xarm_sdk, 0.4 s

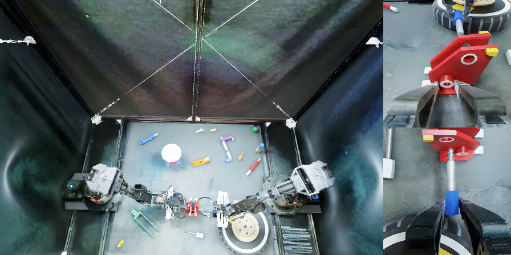R -93 -100 65, 2 39 -92, 100 -7 0, 18. L -63 28 22, -5 -88 -48, -100 6 0, 21. Camera -213 27 1238, 44 -1 -90, 1 -100 2
right.set_servo_cartesian([-92.6, -100.2, 65.1, -179.7, -22.9, 85.9])
right.set_gripper_position(234)
left.set_servo_cartesian([-63.5, 28.3, 21.8, -179.5, -61.5, -93.8])
left.set_gripper_position(272)

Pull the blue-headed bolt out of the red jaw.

right.set_servo_cartesian([-94.7, -104.1, 65.0, -179.5, -23.2, 86.3])
right.set_gripper_position(0)
left.set_servo_cartesian([-63.5, 28.2, 21.8, -179.5, -61.6, -93.8])
left.set_gripper_position(0)
